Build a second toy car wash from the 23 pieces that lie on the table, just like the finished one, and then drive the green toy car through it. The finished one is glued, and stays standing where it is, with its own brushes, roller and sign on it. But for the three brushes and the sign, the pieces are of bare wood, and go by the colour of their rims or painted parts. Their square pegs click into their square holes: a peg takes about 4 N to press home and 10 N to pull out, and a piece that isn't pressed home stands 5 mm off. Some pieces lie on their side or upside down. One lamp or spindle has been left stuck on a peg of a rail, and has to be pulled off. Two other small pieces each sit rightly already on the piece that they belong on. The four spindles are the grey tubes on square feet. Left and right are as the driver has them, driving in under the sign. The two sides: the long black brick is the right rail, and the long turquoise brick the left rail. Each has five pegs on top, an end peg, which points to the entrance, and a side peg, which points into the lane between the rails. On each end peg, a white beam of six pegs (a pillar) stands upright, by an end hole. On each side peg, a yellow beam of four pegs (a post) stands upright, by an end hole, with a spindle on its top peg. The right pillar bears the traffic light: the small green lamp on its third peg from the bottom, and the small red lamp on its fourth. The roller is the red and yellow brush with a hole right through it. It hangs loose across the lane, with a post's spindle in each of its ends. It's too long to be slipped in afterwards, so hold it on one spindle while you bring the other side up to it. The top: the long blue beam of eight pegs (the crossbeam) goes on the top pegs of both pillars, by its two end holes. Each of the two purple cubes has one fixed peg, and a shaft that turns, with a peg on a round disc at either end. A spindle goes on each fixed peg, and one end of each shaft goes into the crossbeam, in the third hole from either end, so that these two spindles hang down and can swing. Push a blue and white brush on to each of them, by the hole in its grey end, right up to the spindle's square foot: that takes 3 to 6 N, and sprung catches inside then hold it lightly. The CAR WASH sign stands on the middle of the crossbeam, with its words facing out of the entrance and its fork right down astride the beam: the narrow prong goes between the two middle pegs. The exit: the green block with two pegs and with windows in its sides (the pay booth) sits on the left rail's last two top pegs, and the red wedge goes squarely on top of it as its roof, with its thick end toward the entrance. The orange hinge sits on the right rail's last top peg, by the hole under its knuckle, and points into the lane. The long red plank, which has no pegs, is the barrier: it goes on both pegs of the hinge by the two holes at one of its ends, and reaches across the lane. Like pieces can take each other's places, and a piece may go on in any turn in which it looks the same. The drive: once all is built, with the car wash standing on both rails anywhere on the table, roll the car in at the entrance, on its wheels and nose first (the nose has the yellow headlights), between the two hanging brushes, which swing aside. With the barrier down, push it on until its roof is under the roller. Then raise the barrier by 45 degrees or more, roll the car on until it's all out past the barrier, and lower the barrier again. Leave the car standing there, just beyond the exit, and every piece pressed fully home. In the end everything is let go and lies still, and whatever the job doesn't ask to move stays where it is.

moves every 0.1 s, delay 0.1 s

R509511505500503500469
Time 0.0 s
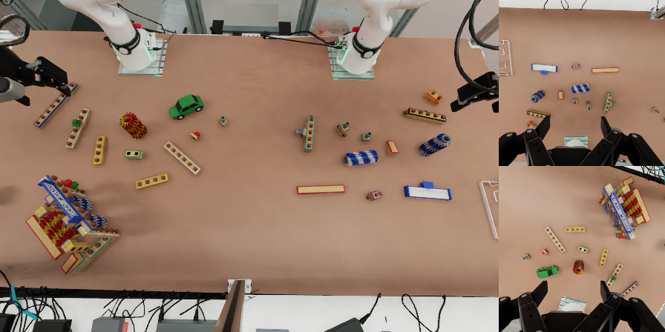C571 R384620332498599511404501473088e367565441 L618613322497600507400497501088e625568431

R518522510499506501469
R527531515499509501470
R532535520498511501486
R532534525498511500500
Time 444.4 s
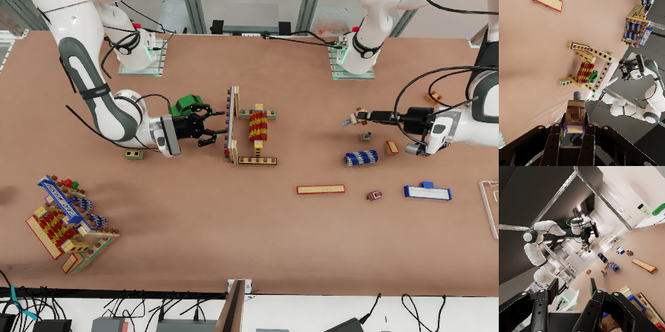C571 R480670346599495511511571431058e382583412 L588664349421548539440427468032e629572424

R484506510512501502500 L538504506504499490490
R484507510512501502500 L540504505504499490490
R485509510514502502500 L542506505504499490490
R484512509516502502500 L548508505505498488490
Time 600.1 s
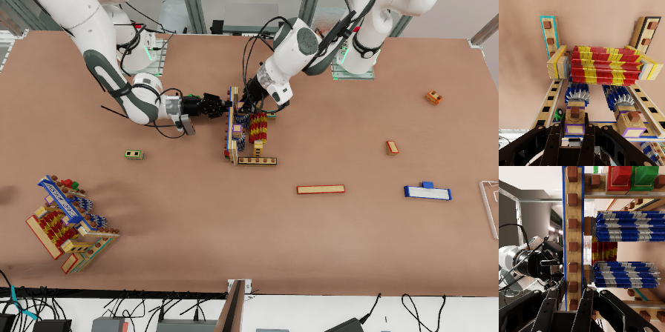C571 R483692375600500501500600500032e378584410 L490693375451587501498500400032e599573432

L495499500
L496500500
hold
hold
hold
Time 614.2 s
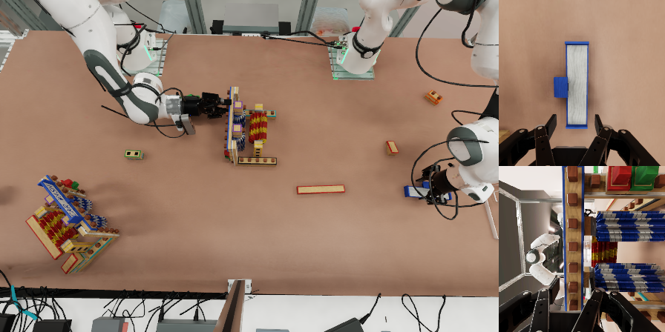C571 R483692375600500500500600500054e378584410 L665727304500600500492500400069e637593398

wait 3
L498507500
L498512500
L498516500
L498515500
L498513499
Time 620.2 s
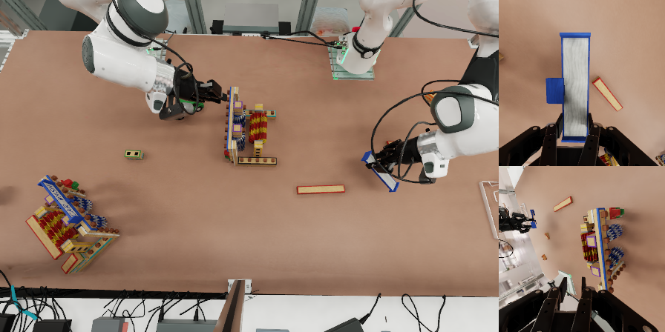C571 R478659361567572518426564519029e376566443 L605699324458590510440481422044e630574419

R511482490507500514500 L465484532498509506490
R512485491506499510500 L473487528499507504490
R515489490507499510500 L472486529499507505490
R515495489507499511500 L471486529498508505490
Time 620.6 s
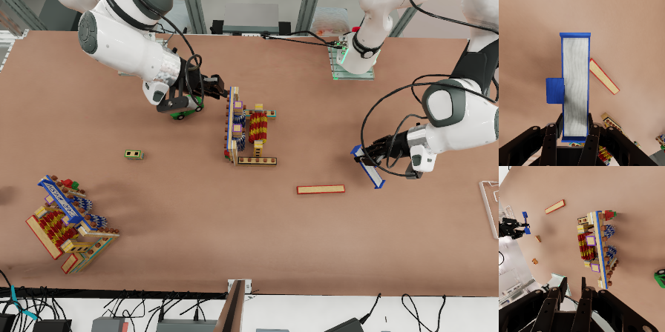C571 R479652360556580519418553520029e377566442 L594696329452587511436474428044e628573422

R517497488508500513500 L466485531497509506490
R517499489507500509500 L474487528498507504490
R518506492507499505500 L472487529498507504490
R516514495506499502500 L471486529497507505490
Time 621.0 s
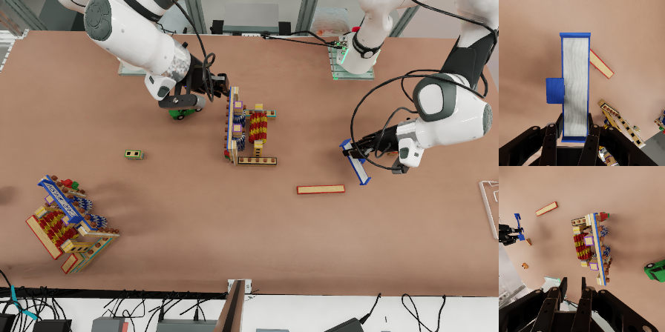C571 R481649358547586520413543522029e378567439 L583693333447584513432467434044e627571425

R515520498505499501500 L466485531497508506490
R513518499505499500500 L474488528498507504490
R512514498504499500500 L473488529497507504490
R510510496503500500500 L472487529496507505490
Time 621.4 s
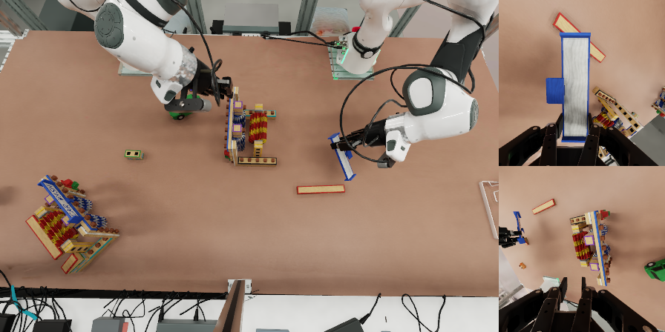C571 R483652359546586523412541523029e380568436 L571689338441579515430458442044e625570427

R510507495 L467486530496508507490
R509506495 L476489527497506504490
R509506495 L475489528497506504490
R509506495 L472488528496507505490
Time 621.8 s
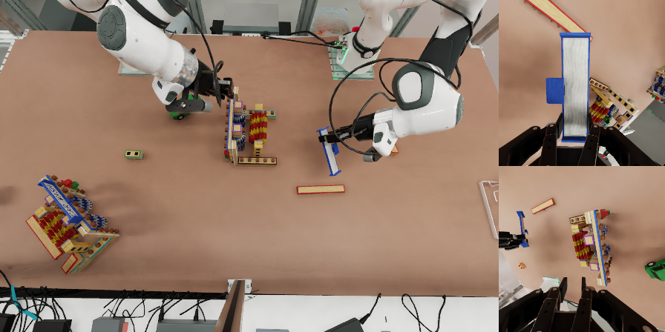C571 R483653359546586523412541523029e380569435 L561687342436575516430451448044e623569429

R507505495 L467487530495508506490
R504503497 L476490527496506504490
L475490527496506504490
L474489527495506505490
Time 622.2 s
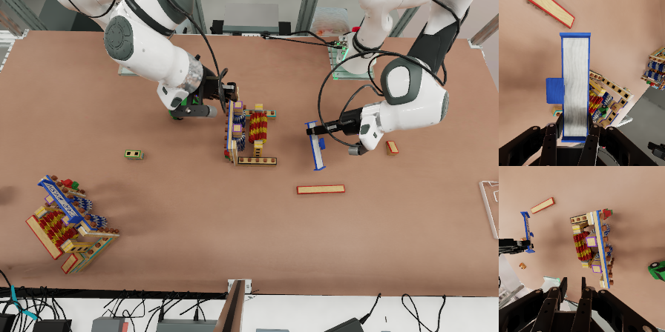C571 R486655357547585525412541524029e381570432 L550684347431571518430443456044e621569431

R498497502 L469488529495507506490
R497498503 L477491526496505504490
R497499503 L476491526496505504490
R496499503 L474490526495505505490
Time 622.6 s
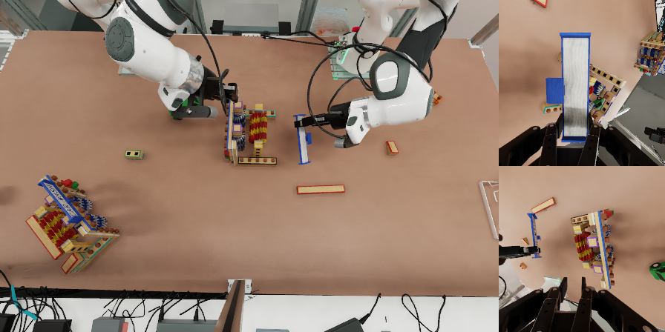C571 R486654357547585525412541524029e381570432 L539680352427565519433435464044e619568432

R496499503 L469489527493506506490
R496499503 L477492524495505504490
R496499502 L476493524494505504490
R496499502 L475492523493504504490
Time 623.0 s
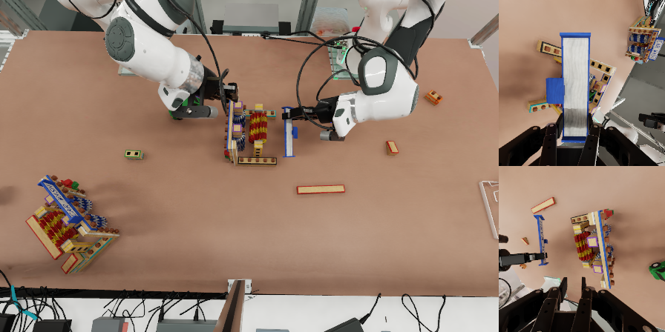C571 R486654357547585525412541524029e381570432 L528677357422559521437428471044e618568433

R496499502 L470492525492505506490
R497500501 L478495522494503503490
R497501501 L476496522494503503490
R498502501 L474495522493504504490
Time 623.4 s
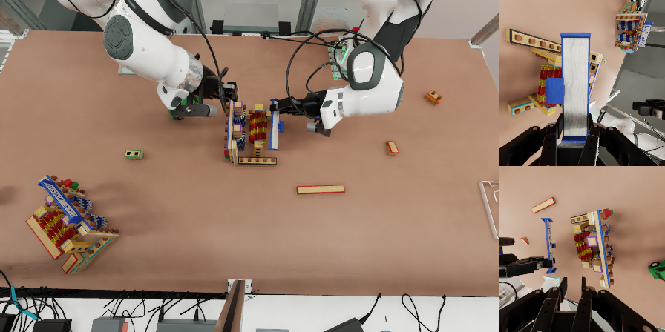C571 R485654357546585525412541524029e381570432 L516673363418553522443420480044e616568434

R499502501 L469494523492504505490
L477497519493503503490
L475498519493503503490
L473497519493503504490
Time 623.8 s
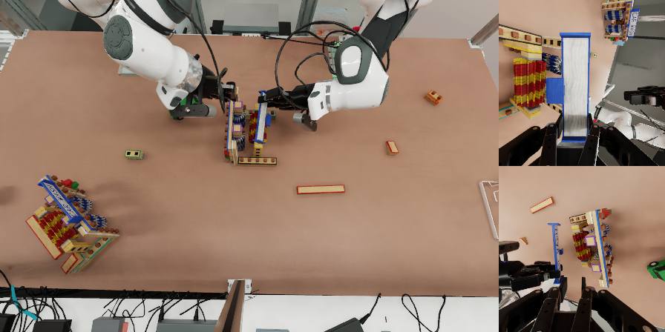C571 R485654358546585525412541524029e381570433 L507670367415548522448415487044e614568434

L470497518493504505490
L475499515494503504490
L477500512495502503490
L480499507495502503490
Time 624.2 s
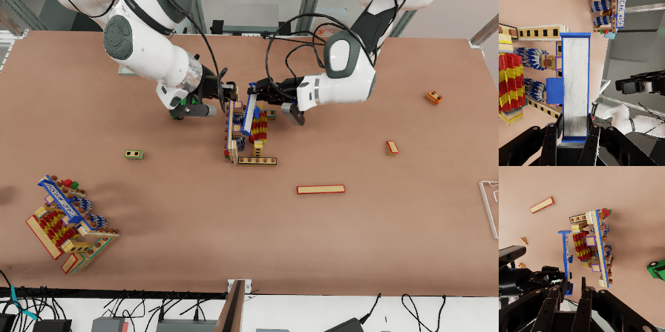C571 R485654358546585525412541524029e381570433 L499668373413544523454411495044e612568435

L481499505496501503490
L483500504496501502490
L487502503497501501490
L491501501
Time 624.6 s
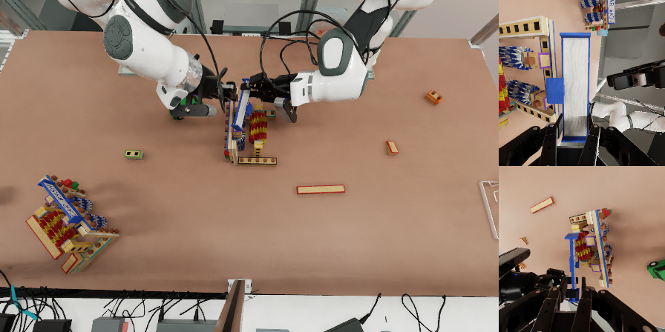C571 R485654358546585525412541524029e381570433 L493666374411540523459409499044e612568434

L493499498
L494498497
L494497497
L495498498
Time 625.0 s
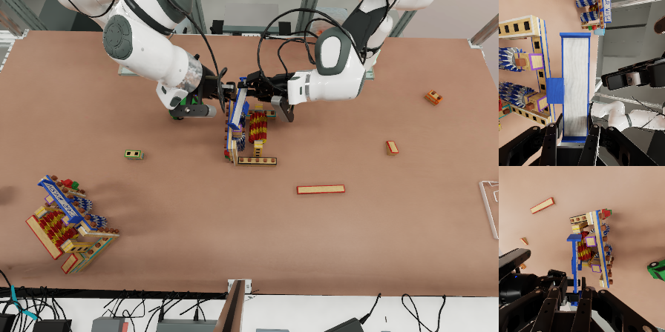C571 R485654358546585525412541524029e381570433 L492663374411539523460408501044e611569434

L496500499
L497502500501499497490
L499504500501499497490
L499505501501499496490
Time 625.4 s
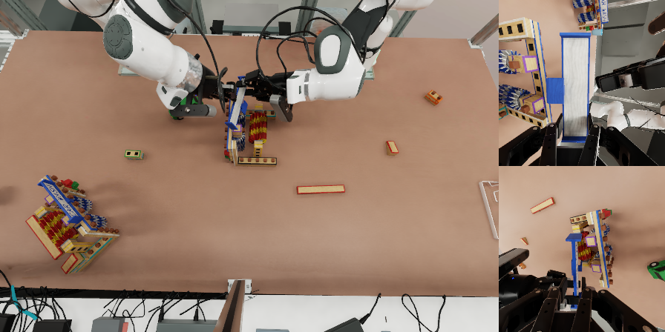C571 R485654358546585525412541524029e381570433 L491662373411539523461408502044e611569434

L500505501501499496490
L500506501501499496490
L500505501501499497490
L501504501
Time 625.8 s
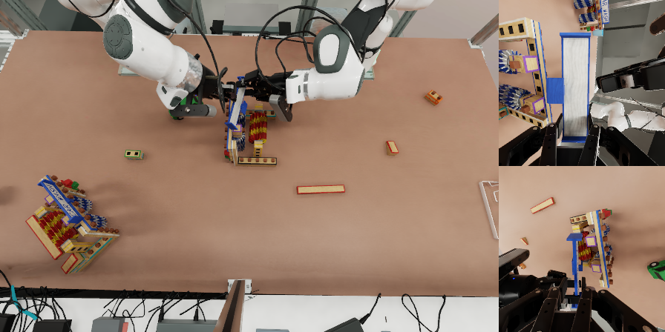C571 R485654358546585525412541524029e381570433 L490663373411540522459409501044e611569434

L502503500
L502502500
L503502500
L502502500
